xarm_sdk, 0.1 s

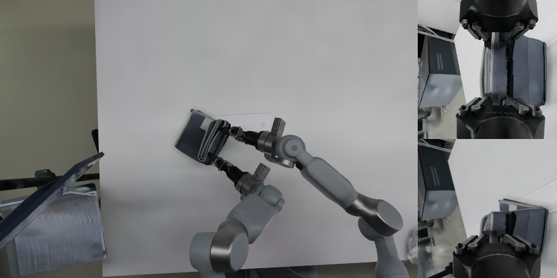R 654 226 168, 32 72 -61, -30 -53 -79, 14. L 565 273 169, 56 57 -60, -30 -53 -79, 14. Camera 521 280 1484, 8 0 -100, -6 -100 0
right.set_servo_cartesian([654.2, 226.4, 168.1, -127.6, 2.6, -26.0])
right.set_gripper_position(119)
left.set_servo_cartesian([564.9, 272.8, 168.5, -127.4, -7.1, -38.8])
left.set_gripper_position(114)

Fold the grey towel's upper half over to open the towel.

right.set_servo_cartesian([638.6, 225.3, 164.8, -128.1, 2.5, -26.0])
right.set_gripper_position(0)
left.set_servo_cartesian([550.4, 272.6, 168.3, -127.2, -7.2, -38.8])
left.set_gripper_position(0)
